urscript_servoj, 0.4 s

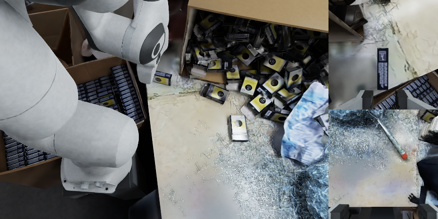R joints -1 -37 0 -160 -1 120 44, 322 -186 292, -4 -1 -100, 1 -100 1, 78. L joints 67 -2 -10 -166 -2 164 128, 184 468 99, 0 -1 -100, -40 -92 1, 25. Camera 153 12 749, 6 41 -91, 99 -14 0
servoj([-0.0126, -0.6490, -0.0047, -2.7849, -0.0148, 2.0965, 0.7730]) # right
rq_move(0) # right
servoj([1.1663, -0.0284, -0.1694, -2.9017, -0.0397, 2.8681, 2.2290]) # left
rq_move(172) # left

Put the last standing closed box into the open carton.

servoj([1.1546, 0.1620, -0.1143, -2.8697, 0.1298, 3.0276, 2.1049]) # left
rq_move(166) # left
